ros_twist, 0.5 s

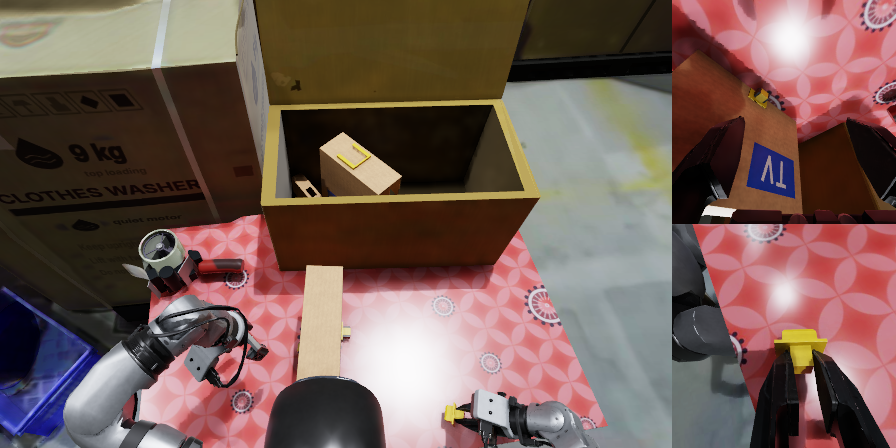R 130 -236 40, 17 69 -70, 97 -24 -1, 16. L 248 167 143, 19 -20 -96, 70 71 -1, 79. Camera 3 0 899, 55 1 -83, 0 -100 0

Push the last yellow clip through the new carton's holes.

right_twist: {linear: {x: 0.071, y: 0.117, z: 0.006}, angular: {x: 0.32, y: -0.08, z: 0.14}}
right_gripper: {position: 0.000}
left_twist: {linear: {x: 0.000, y: 0.000, z: 0.000}, angular: {x: 0.00, y: 0.00, z: 0.00}}
left_gripper: {position: 0.080}
